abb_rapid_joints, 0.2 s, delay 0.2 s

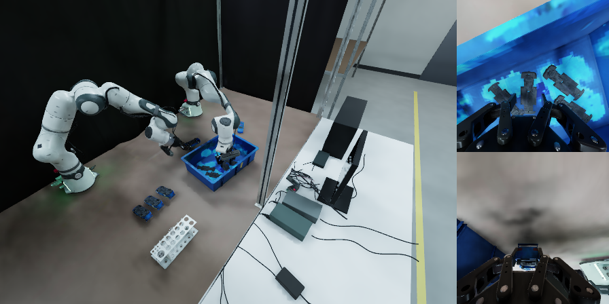R joints 57 37 8 -106 128 172 38, 320 94 59, 14 68 -72, -97 23 3, 50. L joints -32 58 -1 -65 1 124 -2, 655 119 40, 0 -1 -100, -52 -85 1, 62. Camera 1220 -664 1020, -43 61 -67, 82 58 0
T_ROB_R: MoveAbsJ [57.0,37.2,8.4,-106.2,128.5,171.6,37.5], vmax, fine, tool0;
T_ROB_R: g_MoveTo 49.8;
T_ROB_L: MoveAbsJ [-31.9,58.4,-1.0,-64.7,1.0,123.9,-1.5], vmax, fine, tool0;
T_ROB_L: g_MoveTo 62.0;

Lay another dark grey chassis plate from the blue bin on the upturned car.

T_ROB_R: MoveAbsJ [61.2,42.0,3.9,-101.9,134.1,170.4,33.1], vmax, fine, tool0;
T_ROB_R: g_MoveTo 9.9;
T_ROB_L: MoveAbsJ [-32.3,60.3,-0.5,-63.5,1.0,123.9,-1.0], vmax, fine, tool0;
T_ROB_L: g_MoveTo 62.4;
